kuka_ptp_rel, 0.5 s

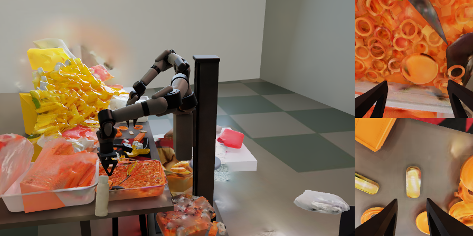R joints -97 78 -109 -127 3 23 -55, 320 -235 56, 0 0 -100, 97 23 0, 33. L joints -72 71 -64 -74 -56 -76 -32, 416 430 109, 1 1 -100, -27 96 0, 69. Torso joints 443. Base. Camera 279 1784 833, -12 -93 -34, -99 12 0

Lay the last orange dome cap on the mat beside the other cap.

R: PTP_REL {A1 -7.58, A2 4.74, A3 2.97, A4 -2.38, A5 1.95, A6 -2.18, A7 -8.81}
R: GRIP(34.5)
L: PTP_REL {A1 5.03, A2 -2.77, A3 8.75, A4 2.27, A5 -12.08, A6 -4.46, A7 7.73}
L: GRIP(74.8)
